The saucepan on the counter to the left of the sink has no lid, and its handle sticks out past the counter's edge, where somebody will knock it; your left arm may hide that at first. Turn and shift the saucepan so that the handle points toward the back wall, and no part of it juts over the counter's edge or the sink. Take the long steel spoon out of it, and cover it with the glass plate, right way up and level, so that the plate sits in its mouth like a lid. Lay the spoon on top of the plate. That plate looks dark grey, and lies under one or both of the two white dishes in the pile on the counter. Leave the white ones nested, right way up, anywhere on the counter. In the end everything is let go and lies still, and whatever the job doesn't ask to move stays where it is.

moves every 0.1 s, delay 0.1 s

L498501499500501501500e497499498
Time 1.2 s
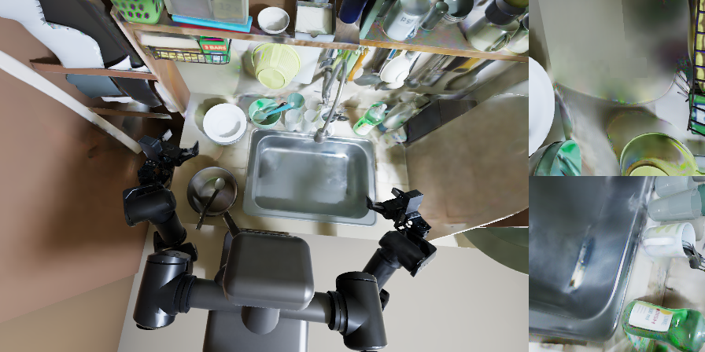C575 R618702285481560578596496526107e580696183 L432671334537527589592501462107e424700223

L494505496499503504500e487497494
L487511491497505508500e474494487
L481516486495508512500e462489481
L477518481494511515500e453482477
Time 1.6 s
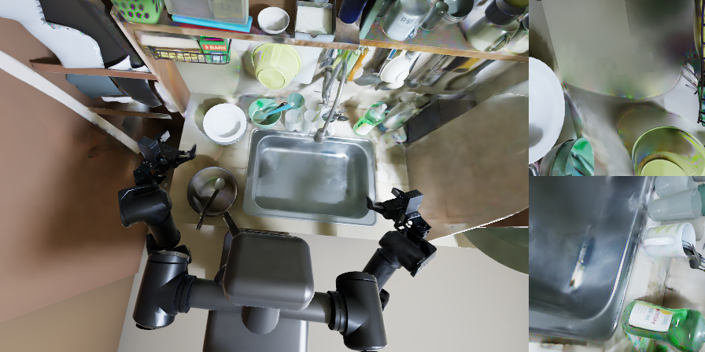C575 R618702285481560578596496526107e580696183 L429673331540531586590507456107e417698220

L476518477492513517500e446474474
L476518473490516519500e443465476
L478515471488519521500e442456479
L482512470487521521500e444448485
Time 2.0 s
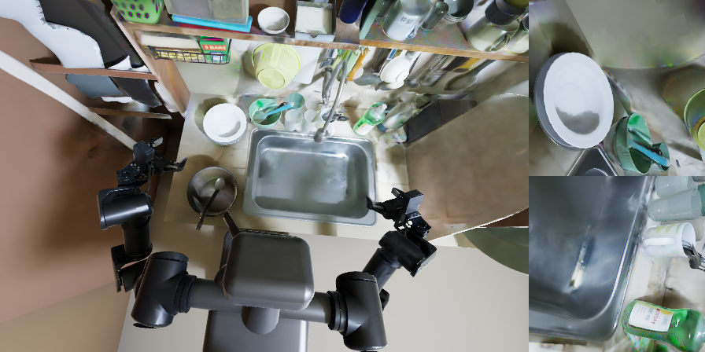C575 R618702285481560578596496526107e580696183 L421679322548551572574521436107e396686211

L488507469486523520500e449442492
L492505469484524520500e456439500
L497503471484525519500e464439508
L502501473484525516500e472443514
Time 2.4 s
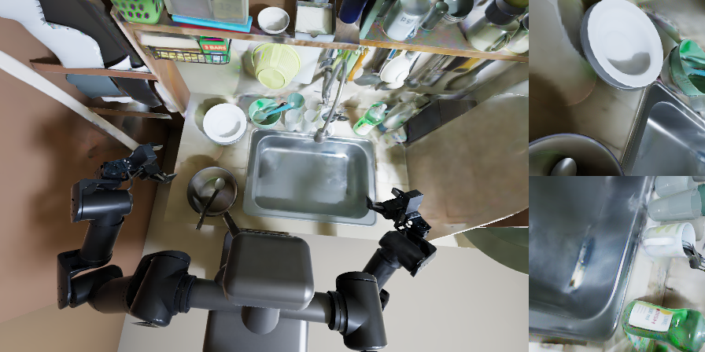C575 R618702285481560578596496526107e580696183 L417681309549577541540522411107e377664210

L504500476485523514500e480448519
L506500480486520512500e486456521
L507500483488517510500e492465521
L506499487491513507500e496475517
